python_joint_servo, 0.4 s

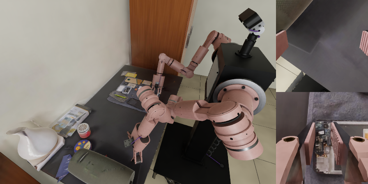R joints -65 110 103 -96 11 113 -80, 366 -84 28, -1 41 -91, 100 5 1, 20. L joints -137 -121 59 -137 57 135 9, 335 451 130, 30 3 -95, 62 -77 17, 81. Camera 178 738 759, 30 -72 -63, -92 -38 0
right.servo_j([-1.132, 1.918, 1.795, -1.670, 0.190, 1.967, -1.393])
right.gripper.move(0.020)
left.servo_j([-2.390, -2.113, 1.031, -2.395, 0.994, 2.354, 0.163])
left.gripper.move(0.081)

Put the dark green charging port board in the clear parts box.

right.servo_j([-1.103, 1.920, 1.802, -1.690, 0.186, 2.012, -1.378])
right.gripper.move(0.016)
